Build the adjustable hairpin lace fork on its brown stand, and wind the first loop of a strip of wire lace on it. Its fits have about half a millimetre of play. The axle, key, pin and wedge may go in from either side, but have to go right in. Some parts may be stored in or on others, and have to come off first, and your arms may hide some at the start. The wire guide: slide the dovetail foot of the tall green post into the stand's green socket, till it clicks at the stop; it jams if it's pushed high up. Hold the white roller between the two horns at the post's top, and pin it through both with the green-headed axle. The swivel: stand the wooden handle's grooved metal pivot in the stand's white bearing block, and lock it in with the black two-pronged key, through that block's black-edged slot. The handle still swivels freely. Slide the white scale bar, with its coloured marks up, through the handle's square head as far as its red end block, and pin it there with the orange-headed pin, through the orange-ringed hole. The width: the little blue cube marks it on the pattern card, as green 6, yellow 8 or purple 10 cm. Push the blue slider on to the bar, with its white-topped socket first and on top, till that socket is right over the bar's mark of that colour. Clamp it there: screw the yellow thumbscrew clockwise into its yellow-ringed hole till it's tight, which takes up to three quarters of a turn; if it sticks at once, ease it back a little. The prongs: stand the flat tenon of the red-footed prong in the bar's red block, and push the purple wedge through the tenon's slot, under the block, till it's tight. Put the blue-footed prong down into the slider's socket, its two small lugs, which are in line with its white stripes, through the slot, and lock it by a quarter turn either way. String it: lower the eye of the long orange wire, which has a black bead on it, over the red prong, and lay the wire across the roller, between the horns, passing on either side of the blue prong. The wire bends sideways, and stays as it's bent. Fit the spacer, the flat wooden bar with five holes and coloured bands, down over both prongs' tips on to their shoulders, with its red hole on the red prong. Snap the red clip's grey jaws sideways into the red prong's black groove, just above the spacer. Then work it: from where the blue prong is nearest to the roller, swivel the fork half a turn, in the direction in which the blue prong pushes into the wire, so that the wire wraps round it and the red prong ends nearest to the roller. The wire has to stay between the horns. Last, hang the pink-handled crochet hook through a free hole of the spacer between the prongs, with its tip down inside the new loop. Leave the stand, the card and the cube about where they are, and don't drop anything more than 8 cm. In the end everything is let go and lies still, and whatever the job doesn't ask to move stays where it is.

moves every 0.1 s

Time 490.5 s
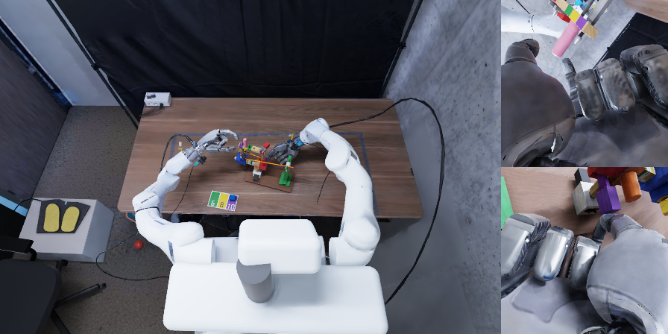C561 R514809434413518455484402493000e576716370 L479757421594520472531489595035e405736339

L490502482517495509500e486500481
L494506484517495508463
L497511483516495508463
L501512485516495508491
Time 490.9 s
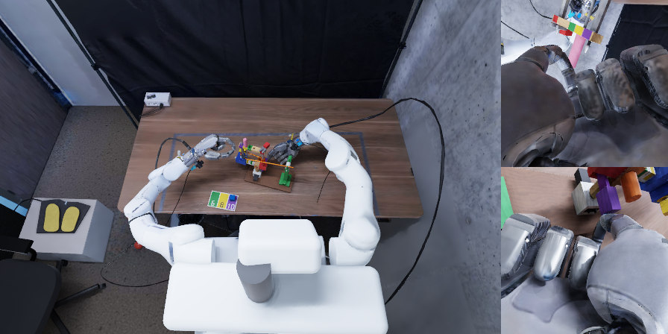C561 R514809434413518455484402493000e576716370 L478761414591538485528470591000e400737332

L502513487516495508500
L504514488516495508500
L506515488516495507500
L508515488516496507500
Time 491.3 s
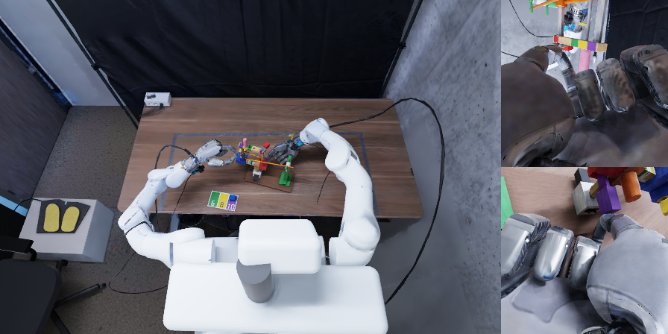C561 R514809434413518455484402493000e576716370 L481767409586552502527452583000e397738324

L509516489516496508500
L510515490516496508500
L510516489516496508500
L511517489516496508500
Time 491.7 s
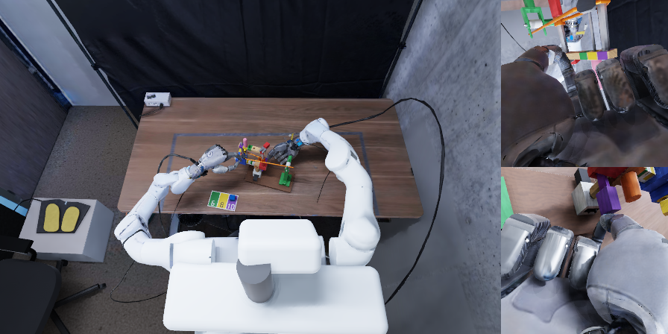C561 R514809434413518455484402493000e576716370 L485774407578560520530437571000e395740317

L512517490516496508500
L512517491516496508500
L513517491516496508500e502511480
L513517492516496508500e504514480
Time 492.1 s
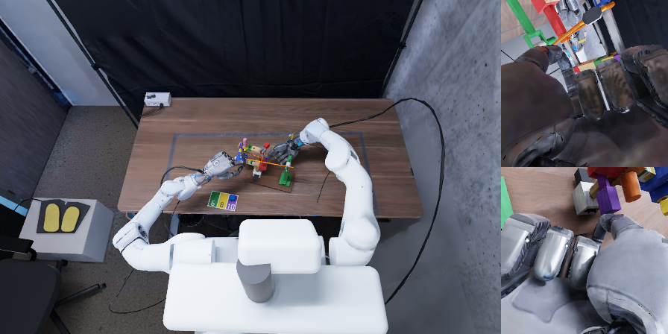C561 R514809434413518455484402493000e576716370 L488780405568562538535426558000e395742311

L515516493516496507500
L516516494515496507500
L516516495515497507500
L516515496516497508500
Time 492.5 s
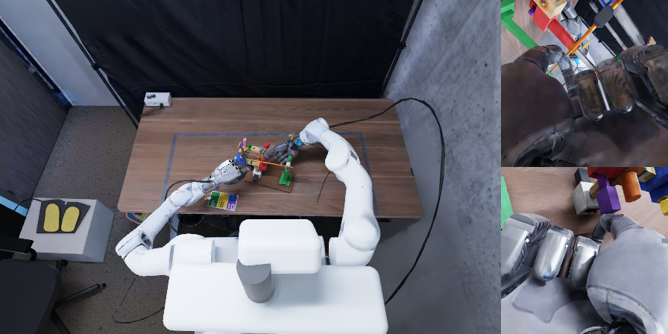C561 R514809434413518455484402493000e576716370 L493787404558559556542420542000e396746306

L517516498516496508500
L517516498516496507500
L517517499515496507500
L517516501515496507500
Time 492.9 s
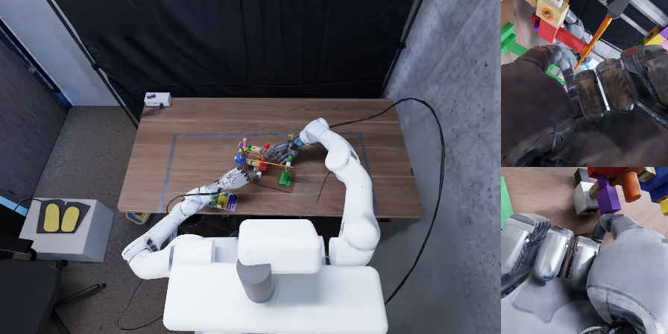C561 R514809434413518455484402493000e576716370 L499795404545549575553418522000e401752302

L517516504516496507500
L516516506515496507500
L514513507513497506500
L510508507509498504500
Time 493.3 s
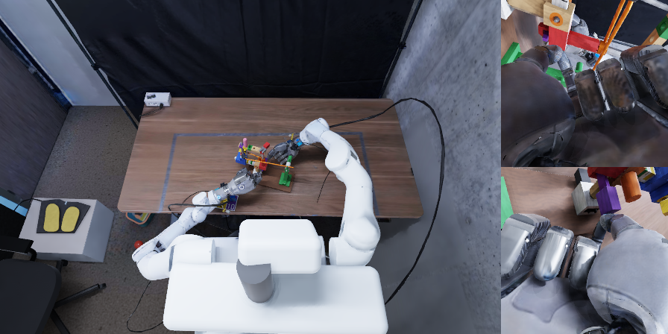C561 R514808434413518455484402493000e576716370 L503801406537537585561421508000e407758302

L508505508509497504500
L507504508509497504500
L508504506508498504500
L506503506507498503500
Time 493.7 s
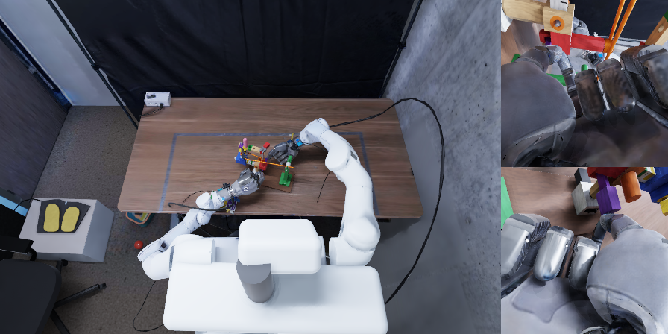C561 R514808434413518455484402493000e576716370 L505803409532528590566425500000e411761303

L506502507509498504500
L506503507511498505500e507504508
L505503507511497505500e507503509
L504502504506499503500
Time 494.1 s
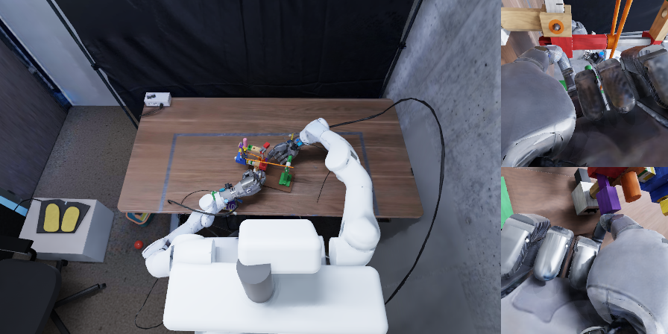C561 R514808434413518455484402493000e576716370 L506804411527517595571430493000e413763305

L503499502
L502498502
L502499501
hold
hold
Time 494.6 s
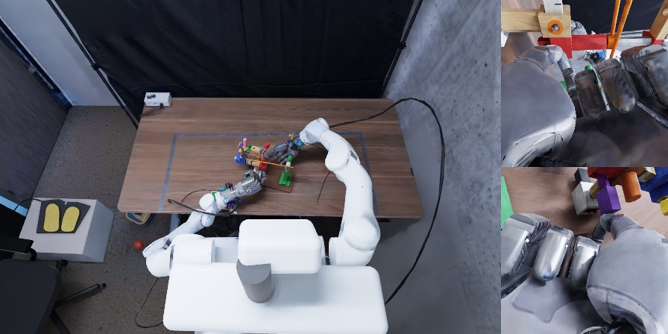C561 R514808434413518455484402493000e576716370 L507804411527517595571430492000e413763305

hold
hold
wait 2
L501498502
L502497504
